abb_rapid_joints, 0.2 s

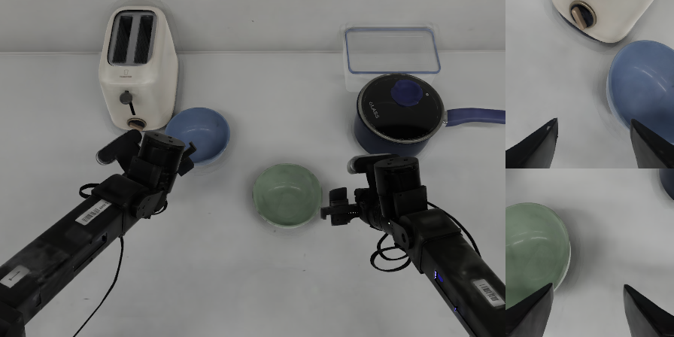R joints 14 86 60 -22 -7 8, 393 -184 102, 56 28 -78, 20 -96 -20, 53. L joints -24 103 76 -24 -24 -53, 455 163 111, 67 12 -73, 47 -83 30, 53. Camera 14 -25 912, 48 1 -88, 1 -100 -1
T_ROB_R: MoveAbsJ [14.1,86.3,59.9,-22.5,-7.1,8.0], vmax, fine, tool0;
T_ROB_R: g_MoveTo 52.9;
T_ROB_L: MoveAbsJ [-24.4,102.9,76.5,-24.3,-23.9,-52.9], vmax, fine, tool0;
T_ROB_L: g_MoveTo 52.8;

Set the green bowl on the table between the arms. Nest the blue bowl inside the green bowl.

T_ROB_R: MoveAbsJ [14.0,97.2,74.1,-34.1,-11.9,8.3], vmax, fine, tool0;
T_ROB_R: g_MoveTo 41.6;
T_ROB_L: MoveAbsJ [-23.1,115.1,96.2,-40.2,-19.8,-61.8], vmax, fine, tool0;
T_ROB_L: g_MoveTo 41.8;
